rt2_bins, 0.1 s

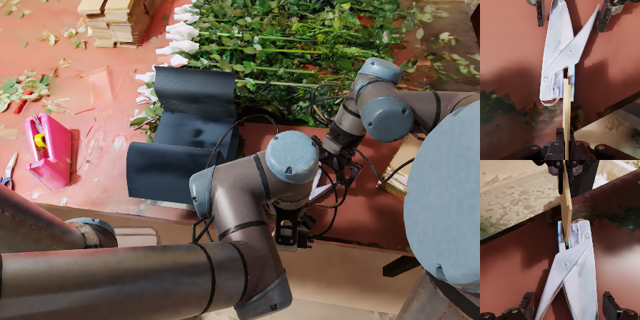R 423 -77 17, -42 28 -86, 55 84 0, 78. L 295 -1 60, 0 1 -100, -47 -89 -1, 5. Camera 71 2 757, 46 16 -87, 16 -98 -9

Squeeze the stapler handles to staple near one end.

0 128 128 128 128 128 128 148 128 128 128 128 128 128 255
